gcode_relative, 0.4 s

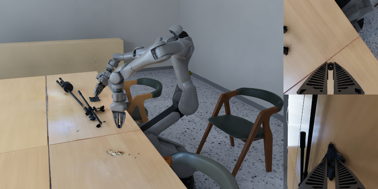R 431 -457 38, 54 45 -71, -55 -45 -70, 20. L 309 246 59, -1 1 -100, -87 50 1, 17. Base. Camera 491 1762 831, -20 -92 -34, -98 21 0

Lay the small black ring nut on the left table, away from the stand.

T1 G91 G1 X0.0 Y0.0 Z0.0 A0.0 B0.0 C0.0 S21.6
T2 G91 G1 X-12.2 Y81.6 Z-6.5 A-0.4 B-0.3 C0.3 S12.6
